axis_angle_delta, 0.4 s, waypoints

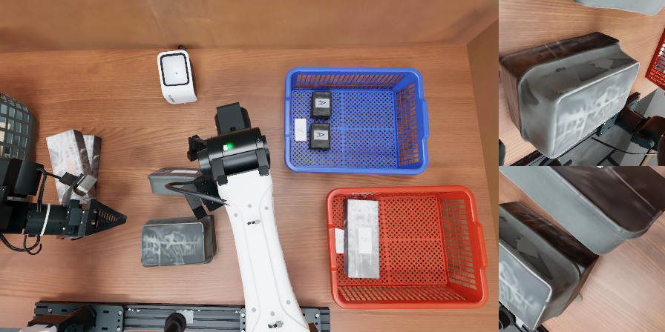R 317 -98 162, -21 42 -88, 45 -76 -47, 96. L 254 122 159, -11 -71 -70, 19 -71 68, 86. Camera 305 -196 699, 13 4 -99, 1 -100 -4

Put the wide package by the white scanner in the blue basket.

right position: -0.5 2.5 -0.9; rotation: -0.32 -0.49 0.81 45.2; gripper: 9.7
left position: -5.5 -1.2 0.1; rotation: -0.25 -0.68 0.69 1.6; gripper: 8.6
